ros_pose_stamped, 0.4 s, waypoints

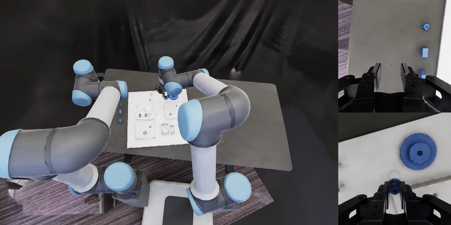R 526 98 70, 0 0 -100, -10 -100 0, 14. L 399 447 143, 0 0 -100, 17 -99 0, 28. Camera -151 37 1080, 48 3 -87, 8 -100 1
right_pose: {position: {x: 0.5256, y: 0.0984, z: 0.0703}, orientation: {x: 0.999, y: -0.049, z: -0.001, w: 0.002}}
right_gripper: {position: 0.0142}
left_pose: {position: {x: 0.3990, y: 0.4474, z: 0.1432}, orientation: {x: -0.996, y: -0.085, z: -0.002, w: 0.000}}
left_gripper: {position: 0.0282}

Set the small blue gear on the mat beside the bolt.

right_pose: {position: {x: 0.5419, y: -0.0162, z: 0.0642}, orientation: {x: 0.999, y: -0.050, z: 0.000, w: 0.001}}
right_gripper: {position: 0.0000}
left_pose: {position: {x: 0.3991, y: 0.4474, z: 0.1433}, orientation: {x: -0.996, y: -0.085, z: -0.002, w: 0.001}}
left_gripper: {position: 0.0284}
